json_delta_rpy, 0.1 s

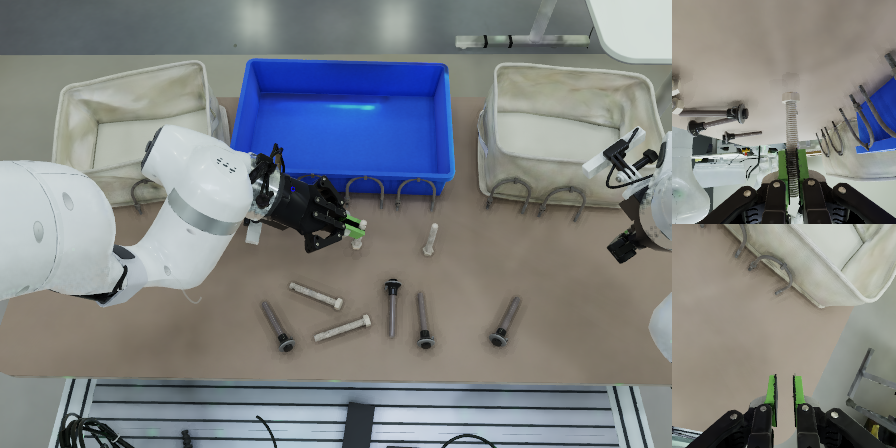R 367 -409 190, 39 -23 -89, 47 -78 41, 16. L 423 -5 90, -1 -77 -63, 99 -7 7, 10. Camera -1 0 853, 49 3 -87, 2 -100 -2

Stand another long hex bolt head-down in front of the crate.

{"right": {"grip": 0.20}, "left": {"position": {"x": 0.4, "y": 0.2, "z": -0.7}, "rotation": {"roll": -0.7, "pitch": 0.6, "yaw": 0.6}, "grip": 0.00}}
